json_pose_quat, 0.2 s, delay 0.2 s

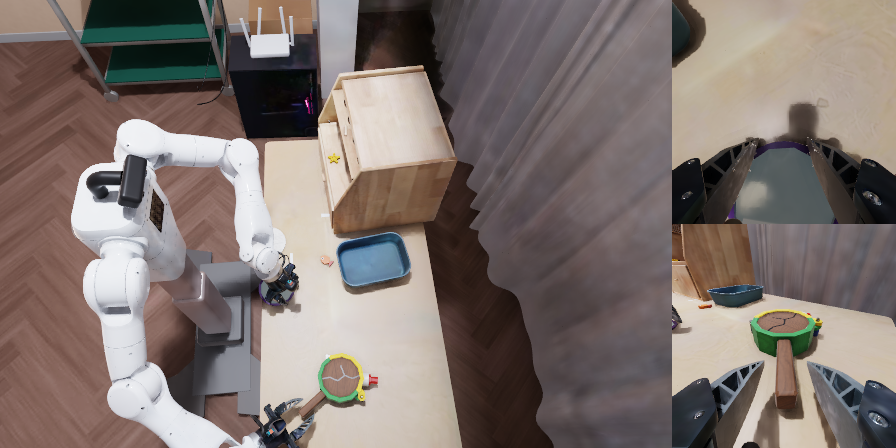R 400 -482 52, 75 54 -38, 58 -82 0, 51. L 368 -113 12, 28 -20 -94, -60 -80 -1, 57. Camera 472 -586 1431, 5 46 -89, 100 -9 1
{"right": {"position": [0.400, -0.482, 0.052], "rotation": [0.170, -0.792, -0.252, -0.530], "gripper": 0.051}, "left": {"position": [0.368, -0.113, 0.012], "rotation": [0.053, 0.934, -0.311, 0.170], "gripper": 0.057}}

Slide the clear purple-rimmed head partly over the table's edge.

{"right": {"position": [0.399, -0.482, 0.052], "rotation": [0.170, -0.792, -0.251, -0.530], "gripper": 0.050}, "left": {"position": [0.338, -0.077, 0.010], "rotation": [0.052, 0.934, -0.313, 0.166], "gripper": 0.056}}
